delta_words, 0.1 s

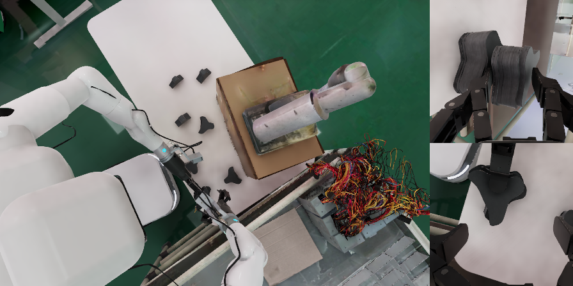R -9 1088 -158, -26 95 20, 63 1 78, 86. L -61 1146 -132, 54 52 -66, 34 -86 -39, 44. Camera 1220, 0 100 8, 100 0 0

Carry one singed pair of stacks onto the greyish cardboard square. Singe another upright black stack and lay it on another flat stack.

R left 11 down 20 away 1 tipright 1 close 1 L left 11 up 2 away 17 tipaway 1 close 1
